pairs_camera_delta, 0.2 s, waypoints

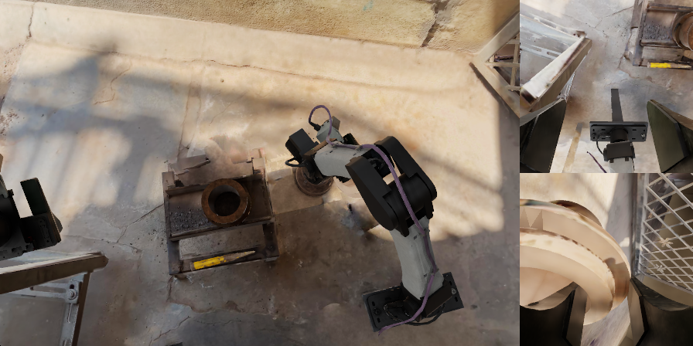R 278 -22 1060, 72 -27 63, 53 -38 -76, 39. L -372 92 657, -11 -20 97, 97 -23 7, 86. Camera 1328, 0 -28 -96

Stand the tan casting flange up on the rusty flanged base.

R: position x=-18 y=-23 z=-90 rotation rx=+3.3 ry=+2.2 rz=-2.2 grip=-39 | L: position x=+0 y=+0 z=+0 grip=+1
